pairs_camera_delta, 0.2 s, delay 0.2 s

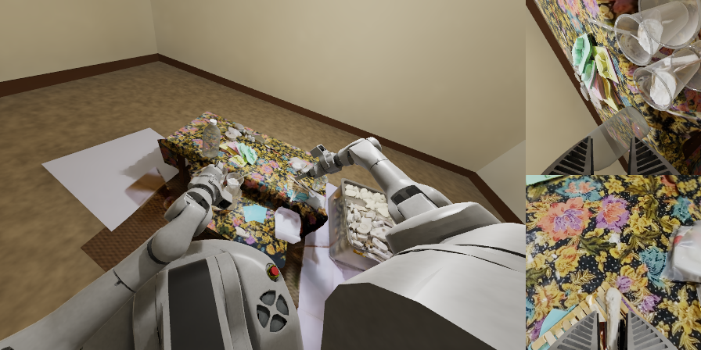R 189 11 941, -52 30 80, 72 -35 60, 25. L -188 -31 717, -7 -37 93, -72 67 21, 34. Base. Head -26 48. Camera 766, 24 -69 -69

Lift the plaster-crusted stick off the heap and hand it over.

R: position x=-12 y=-1 z=+15 rotation rx=+0.3 ry=+0.2 rz=+0.5 grip=+1 | L: position x=+0 y=+0 z=+0 rotation rx=+0.1 ry=+0.1 rz=-0.1 grip=+2 | base forward=+0 left=+0 turn_left=+0.0
